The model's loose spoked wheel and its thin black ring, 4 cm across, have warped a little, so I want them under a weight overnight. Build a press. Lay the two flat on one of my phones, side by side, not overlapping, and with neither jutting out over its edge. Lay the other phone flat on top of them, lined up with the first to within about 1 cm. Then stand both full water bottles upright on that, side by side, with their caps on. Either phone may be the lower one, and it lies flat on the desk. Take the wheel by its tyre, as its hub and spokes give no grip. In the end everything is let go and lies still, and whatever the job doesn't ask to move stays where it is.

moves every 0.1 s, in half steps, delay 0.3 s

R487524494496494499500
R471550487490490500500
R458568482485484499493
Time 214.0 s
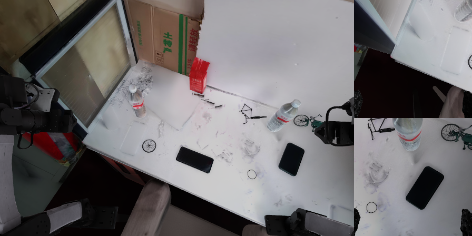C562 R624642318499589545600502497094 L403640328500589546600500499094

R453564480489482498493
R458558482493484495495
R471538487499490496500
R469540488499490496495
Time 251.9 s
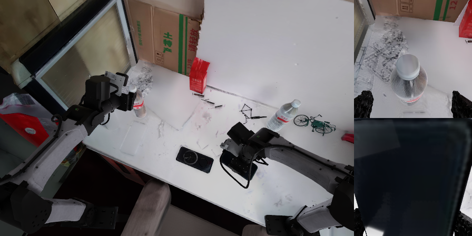C562 R565703308501600499561500579081 L449655368525558578595500469074

R412502511498490500500 L510526549
R444502503 L510506541
R445502500498498498500 L512496539506504497500
R443504501495496497500 L512494539506504497500
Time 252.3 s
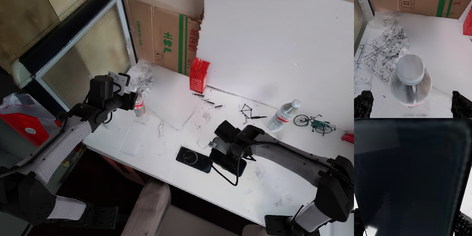C562 R550703312500600500552500585081 L449661373524560576595500470074

R422502507498494498500 L514502540504504499500
R440504504 L513504536
R443504499498496498500 L512506532
R447504498495496495500 L512502530
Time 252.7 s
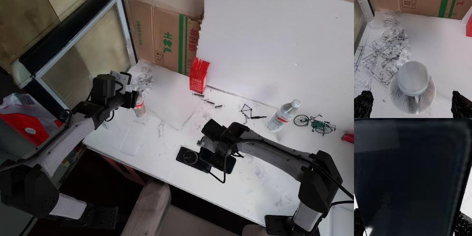C562 R539703314500600500548500588081 L450662376524559577596500470074

R440504504495496497500 L512500532504504499500
R457506498 L512498528504504499500
R470508494495498495500 L511500526
R478508492495498495500 L511498524
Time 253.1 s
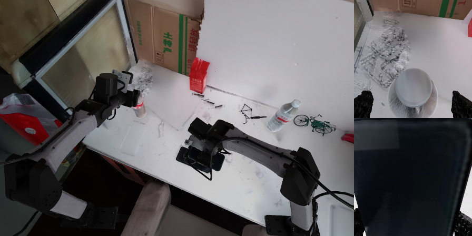C562 R527704317499600501543500590081 L450664378524559577596500470074

R473508497 L511498524
R480510494 L511498524
R488514492497498496500 L510498522
R496518491 L510498520
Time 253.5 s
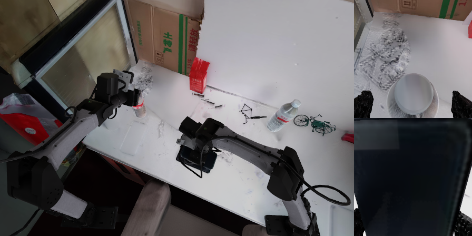C562 R522704318499600500541500591081 L451664379524559577596500470074

R498522492 L510496518
R497524494 L510496518
R495528495498498498500 L507498515
R493530495 L503500507
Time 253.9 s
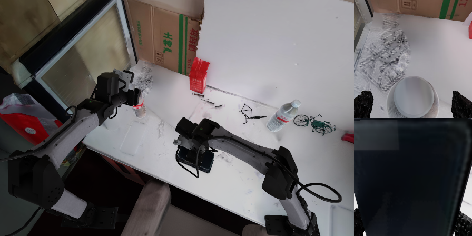C562 R520705317500600500540500592081 L451664380524559577596500470074

R493524495
R491520496
R493516497
R493514497
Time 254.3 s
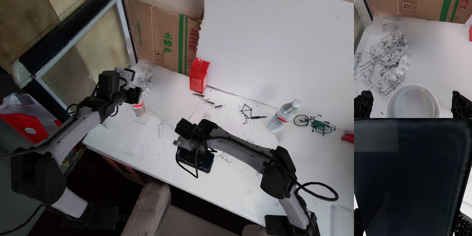C562 R521707317501600499540501592081 L451664382524558578595501470074

R493516497
R493514497
R495514495
R499514494
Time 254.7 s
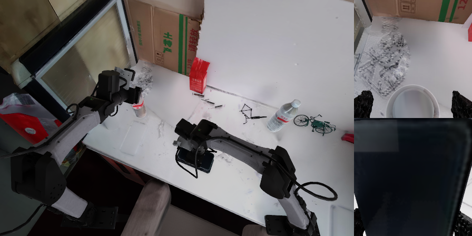C562 R520708317501600499540501592081 L452664382525558577595501469074

R501510496
R502506500
hold
hold
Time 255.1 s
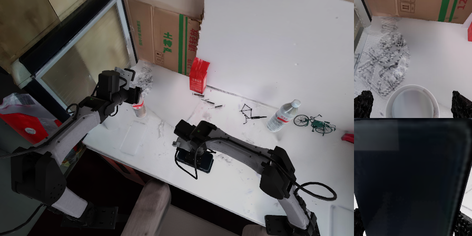C562 R520709317501600499539500592081 L452664382525558577595501469074

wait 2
R502506500
R502514500
R502518500
R500518502
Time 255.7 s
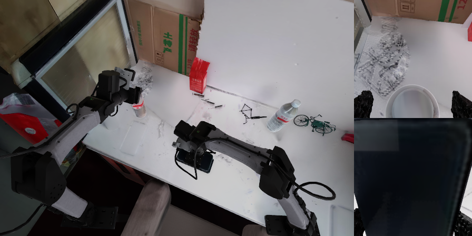C562 R520710317501600499539500592081 L452664382525558577595501469074

R498516502
R497516505
R498516502
R498512502
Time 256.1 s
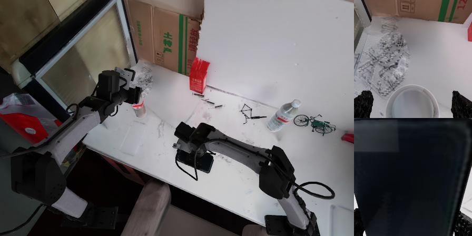C562 R520713316502600499539501592081 L452664382525558577595501469074

R498508502
R496502503
R498502502
R498502502
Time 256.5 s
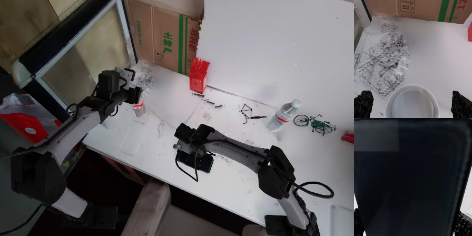C562 R520715316501600499539500592081 L452664382525558577595501469074

hold
hold
hold
hold
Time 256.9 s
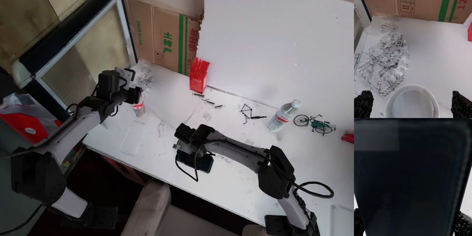C562 R520715316501600499539500592081 L452664382525558577595501469074

hold
hold
R500500502500500500490
R500502502
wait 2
R498500500500500500514 L500500500500500500460
R498500500500500500514 L500500500500500500460
R498500500500500500511 L500500500500500500460
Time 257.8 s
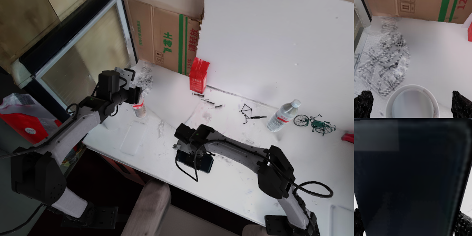C562 R520715316501600499539500592080 L452664382525558577595501469074

L500500500500500500465
L500500500500500500470
L500500500500500500470
L500500500500500500470
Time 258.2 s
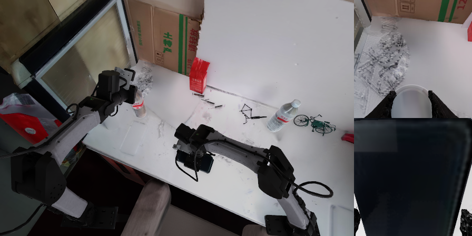C562 R520715316501600499539500592093 L452664382525558577595501469031

R498490502 L500474500
R500480502 L500448500
R502454500500502502500 L500420500
R509432496500506502500 L500392500
R524414497501512504500 L503394504511500496490
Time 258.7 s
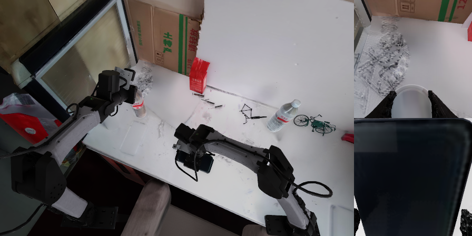C562 R519715317500600500539500592093 L452664382524560576595501469031

R536396499504518509500 L503404507517500495490
R545378503507522513500 L503428507519500494490
R563376512510528518494 L503440506515500495490
R578390513510532518494 L505438507517500493490
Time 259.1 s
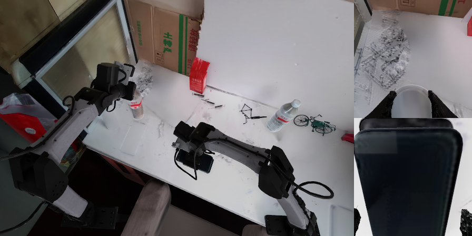C562 R519710317500600500540500592093 L451658381523564573595501469031

R586412514507534517500 L506434511521500492490
R555438512505526515500 L506432511521500492490
R550444515508526519500 L506436511521500492490
R554442514512526522500 L506440509519500492490
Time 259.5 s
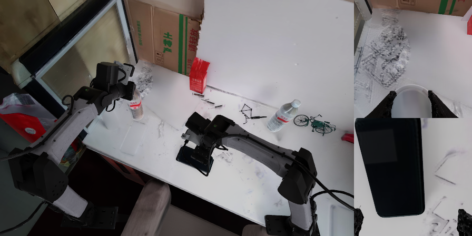C562 R530695320494600505551499586088 L451659381523566572595501469031

R568432515515530524500 L503448507517500495490
R548432517514526522500 L502456502513500495490
R545430524517526525493 L502466498509500496490
R551440521517526523493 L502480498
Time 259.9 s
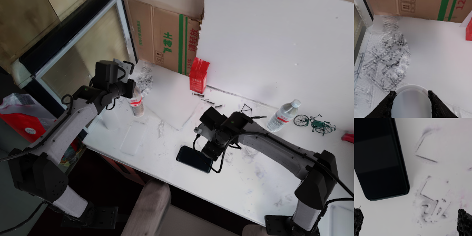C562 R540691322491599508560499580088 L452655382524562575595501469031

R567442520517530523500 L502494500
R574434526521532524500 L502506500
R571430529523532526500 L502510500
R566434526523530524500 L502510500
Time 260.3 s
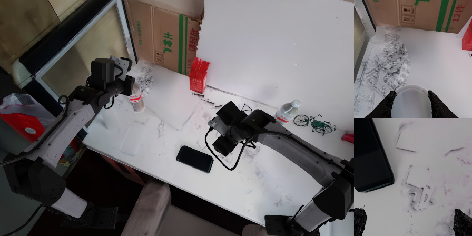C562 R549684326486598516569498572082 L452650382525557578595501469031

R568438527523532524494 L500510500
R570442527525532524494 L500510500
R568444526525530522500 L500510500
R568442527527530521500 L500510500
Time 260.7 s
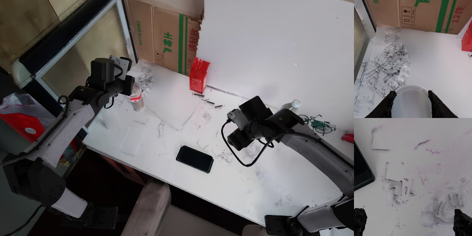C562 R561677330482595527579498561079 L452650382525557578595501469031

R569442529529530521500 L500510500
R568448526529530521500 L500510500
R570448527530530519500 L500510500
R571446529532530518500 L500508500
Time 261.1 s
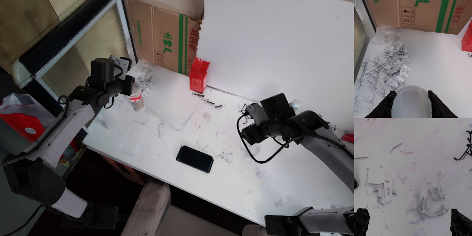C562 R574671334482591538588498548076 L452650382525557578595501469031

R565448530532528518500 L502508500
R569450531534530516495 L502508500
R572450533536530516495 L500508500
R567450532535528514500 L500508500
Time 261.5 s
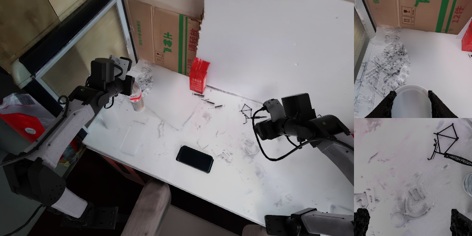C562 R586668338485586549594498534076 L452650382525557578595501469031

R572448533537528513500 L500508500
R574448535541530512500 L500508500
R569450531539528511500 L500508500
R567450532538526509500 L500508500
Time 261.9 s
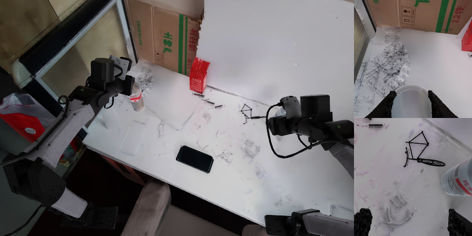C562 R598665342490581558598497520072 L452650382525557578595501469031

R559448531538524507500 L500508500
R556450528538522505500 L500508500
R549450523536520505500 L500508500
R536450517531516504500 L500508500
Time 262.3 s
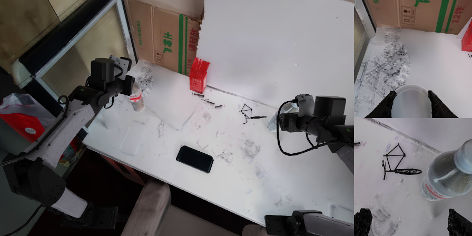C562 R610664346498575567600498506072 L452650382525557578595501469031

R530450517529514504500 L500508500
R527454513529514503500 L500508500
R529456511527514503500 L500508500
R528460509525512503500 L500508500
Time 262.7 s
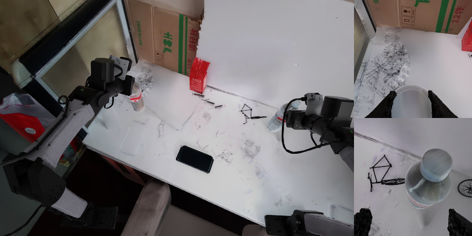C562 R615663349502570571600498499072 L452650382525557578595501469031

R528456509527512501500 L500508500
R526456509527512501500 L500506500
R526458507525512501500 L500506500
R522456506523512502500 L500506500
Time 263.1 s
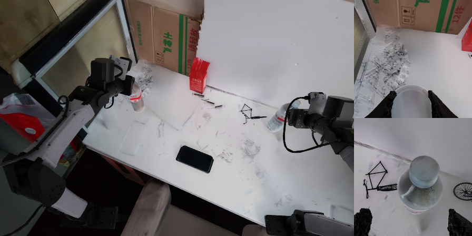C562 R618662350504568574600499496072 L452650382525557578595501469031

R519458504523510502500 L500506500
R513460502520508500500 L502506500
R513462502520508500500 L502504500
R512462500518508501500
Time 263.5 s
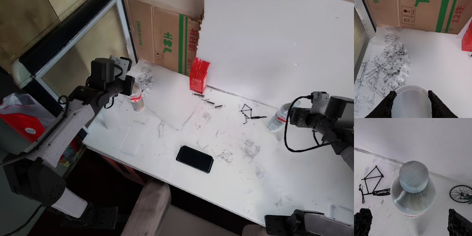C562 R620662351505566575600499494072 L452650382525558578595501469031

R512462500518508501500
R510464500516506501500
R509472502515504501500
R505488503508502500500
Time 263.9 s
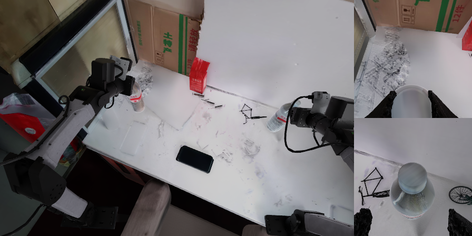C562 R620661351506564577600499492072 L452651382525558578595501469031

hold
hold
hold
hold
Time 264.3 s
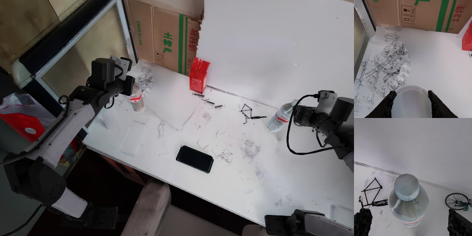C562 R622657351508559581600500490072 L452651382525558578595501469031

R499514516 L517498480498506500490
R500526533 L536498463498512500490
R500532543 L554496443498516500490
R499540545 L569490427500522500490
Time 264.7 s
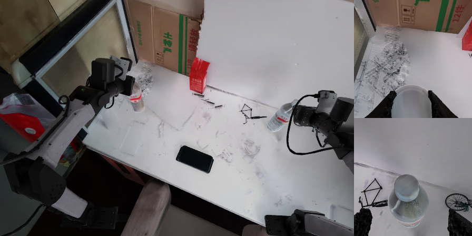C562 R622657352508558581600500490072 L452651382525558578595500469031

R498534541 L570470419504522499490
R495524538 L561446417509522496490
R495520536 L556432420513520495490
R495520536 L554434420513520493490
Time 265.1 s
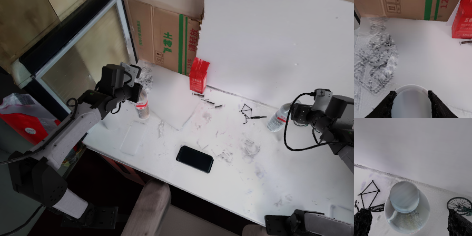C562 R622661357508559580599500490072 L463658375531563571592500460031

R496514529 L534446443511514496490
R495512525 L534458443507512497490
R495508525 L537462438506514497490
R493508528 L547462428506516497490
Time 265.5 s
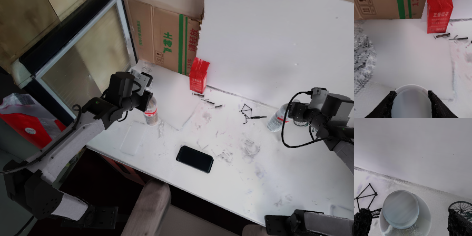C562 R623665360509559580599500489072 L473653364540561569586500450031

R492508524 L533458439507512497490
R492506522 L533456439507512497490
R492500522 L533456439507512497490
R492500522 L540458431507514497490
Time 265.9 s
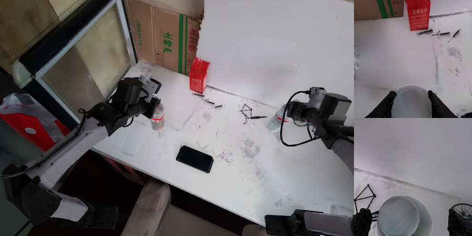C562 R623666362509559580599500489072 L482654356546561564581500441031

R492500520 L526460444507510497490
R492498520 L527460442506510497490
R491496518 L529460441506510497490
R491496518 L538458434506512497490
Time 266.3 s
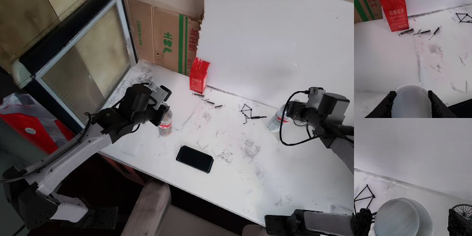C562 R623667362509559580599500489072 L491652348553561559575500434031

R492496514 L524456446507508495490
R492494510 L528452446507508493490
R495496505 L529450448509508492490
L538448442509510494490
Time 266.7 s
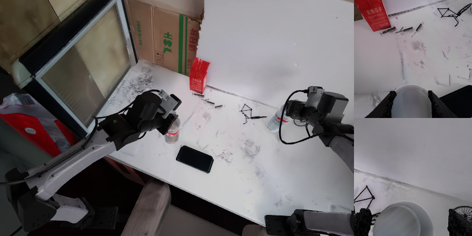C562 R623667364508559580599500489072 L499653339557562553568499427031

L543446439509512494490
L542446443509512492490
L528444464509506492490
L519452480509502492490
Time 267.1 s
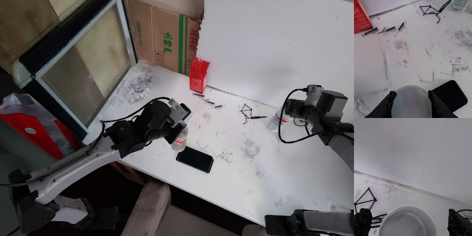C562 R622666365508559580599500490072 L507653329562562548562499421031

L514462489509502492490
L513470491509502492490
L509478496509502492490
L508484498509502492490
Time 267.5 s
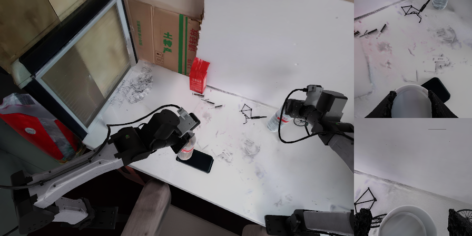C562 R622667365508559580599500490072 L512652323565562544557499418031

L506490501509502494490
L504496501507502495490
L504496501507502495490
L504496501509504494490
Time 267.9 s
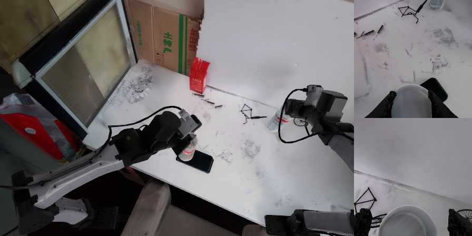C562 R622666365508559580599500490072 L513653322566562543556499417031

L505490503509504494490
L505482503509504492490
L507476503509502492490
L506476501509502492490
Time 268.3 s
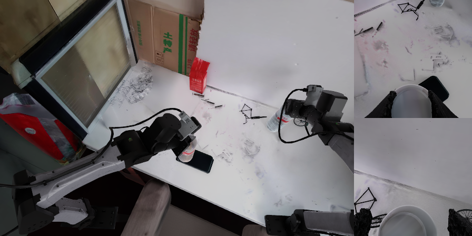C562 R622667365508559580599500490072 L512656322565562543556499417031

L504478501509502492490
L502478502507502495490
L502480502507502495490
L500478502505502495490
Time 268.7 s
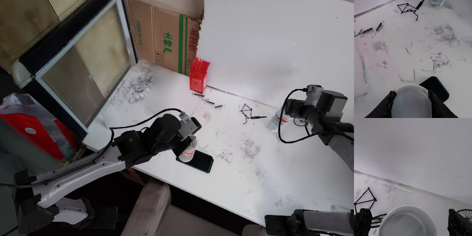C562 R622667365508559580599500490072 L513656322566561543555499417031

L500480500505502495490
L500482498
L497486496
L496486499
